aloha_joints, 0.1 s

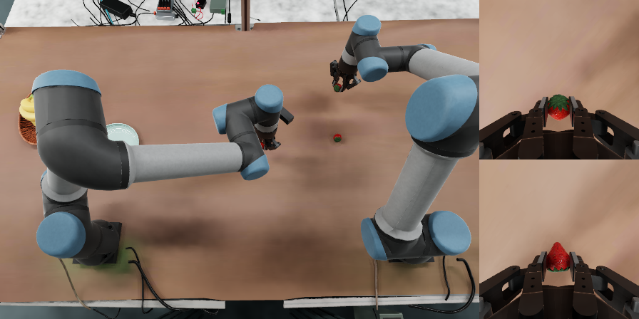R joints -177 -63 100 -126 -90 54, 591 -359 85, -2 0 -100, -77 -64 1, 29. L joints -251 -59 91 -122 -90 -24, 334 -48 101, 0 1 -100, -74 -67 -1, 26. Camera -103 19 1033, 37 2 -93, 0 -100 -2
[-4.388, -1.022, 1.584, -2.127, -1.567, -0.412, 0.31, -3.081, -1.105, 1.747, -2.197, -1.574, 0.940, 0.34]

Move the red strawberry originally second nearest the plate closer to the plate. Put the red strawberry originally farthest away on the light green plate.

[-4.310, -1.225, 1.890, -2.238, -1.568, -0.334, 0.00, -2.942, -1.102, 1.707, -2.175, -1.573, 1.080, 0.00]
